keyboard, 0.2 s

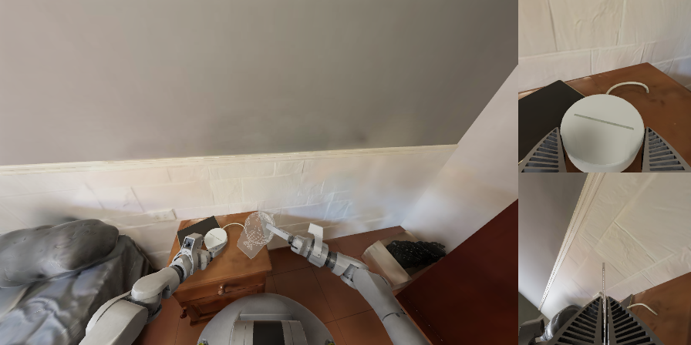R 44 555 420, -86 -5 51, 31 75 59, 3. L -212 654 412, 20 57 80, 97 0 -24, 103. Base. Camera 697, 0 54 84, 100 0 0

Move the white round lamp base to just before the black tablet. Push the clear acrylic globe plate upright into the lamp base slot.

R> a2 r7 w3 i2 q1 l1 x3 L> a7 r1 s9 q3 x41
